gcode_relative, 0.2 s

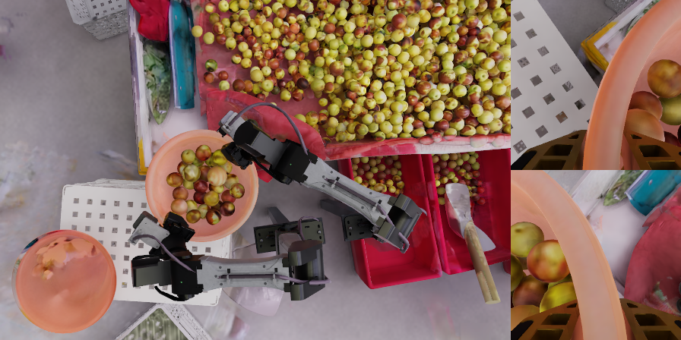R 283 273 298, 25 59 -77, 64 -70 -33, 19. L 110 457 312, 54 25 -80, 67 -70 23, 21. Camera 204 241 1312, 1 -3 -100, -13 -99 2

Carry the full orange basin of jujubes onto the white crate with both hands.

T1 G91 G1 X-29.0 Y37.8 Z-3.3 A-0.2 B0.0 C4.9 S0.0
T2 G91 G1 X-43.6 Y21.4 Z-2.7 A0.3 B-0.1 C5.3 S0.0
